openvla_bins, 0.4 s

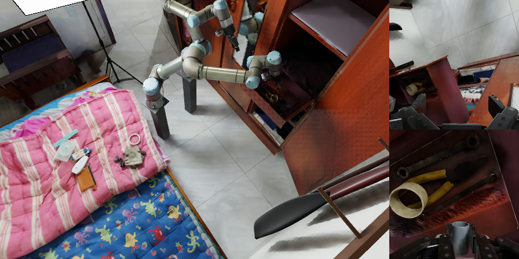R 562 -296 1691, 35 38 86, -13 -88 45, 25. L 278 -537 1667, 41 73 54, -14 -54 83, 88. Camera 1888, -1 -45 -89

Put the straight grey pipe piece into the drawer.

131 133 138 128 128 128 0 128 128 128 128 128 128 254
